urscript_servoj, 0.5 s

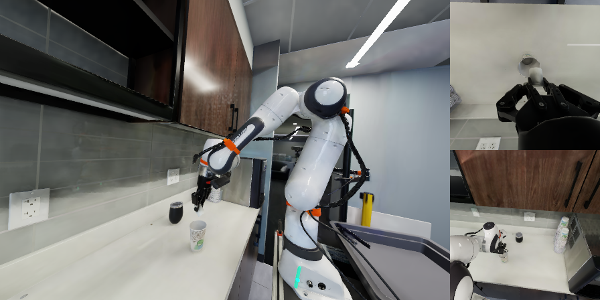R joints -13 -17 21 -155 8 150 2, 439 49 210, 18 1 -98, 3 100 1, 33. Camera 106 576 505, 38 -92 -1, -92 -38 8
servoj([-0.2310, -0.2924, 0.3663, -2.7008, 0.1479, 2.6112, 0.0287])
rq_move(158)

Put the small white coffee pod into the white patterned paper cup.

servoj([-0.2585, -0.2376, 0.3603, -2.7016, 0.1101, 2.6601, 0.0160])
rq_move(199)
